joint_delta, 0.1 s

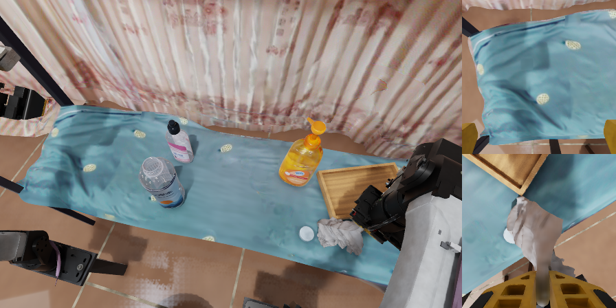R joints -23 83 81 -84 1 9, 232 -411 194, 6 -6 -100, -53 -85 1, 8. L joints 13 77 97 -82 5 12, 279 361 302, 47 1 -88, 0 -100 -1, 94. Camera 53 -167 702, 47 12 -87, 24 -97 0

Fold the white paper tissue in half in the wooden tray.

R452524549499503536492
